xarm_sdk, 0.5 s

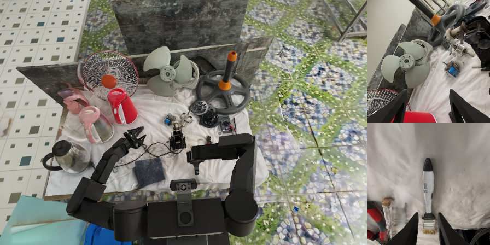R 385 -80 43, 18 0 -98, -1 100 0, 24. L 492 218 251, 71 -66 -23, -55 -32 -77, 53. Camera -92 1 1385, 49 -2 -87, -6 -100 -1
right.set_servo_cartesian([385.3, -79.7, 43.1, 179.8, 10.4, -179.5])
right.set_gripper_position(205)
left.set_servo_cartesian([491.5, 217.9, 251.3, -106.6, -36.3, -123.0])
left.set_gripper_position(454)

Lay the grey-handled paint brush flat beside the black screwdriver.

right.set_servo_cartesian([385.6, -78.8, 25.3, 179.6, 10.1, -179.4])
right.set_gripper_position(221)
left.set_gripper_position(456)
